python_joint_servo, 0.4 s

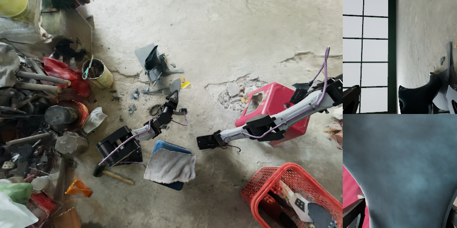R joints -68 102 123 -84 14 -32, 112 -656 366, -5 -49 -87, -62 -66 42, 72. L joints -63 98 32 59 -30 83, 273 -65 227, 84 -54 -11, -12 1 -99, 88. Camera 27 54 1000, 19 -10 -98, -15 -99 7
right.servo_j([-1.178, 1.787, 2.154, -1.472, 0.241, -0.553])
right.gripper.move(0.072)
left.servo_j([-1.092, 1.716, 0.563, 1.030, -0.516, 1.450])
left.gripper.move(0.088)

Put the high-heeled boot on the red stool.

right.servo_j([-1.178, 1.760, 2.065, -1.416, 0.242, -0.553])
right.gripper.move(0.032)
left.gripper.move(0.089)
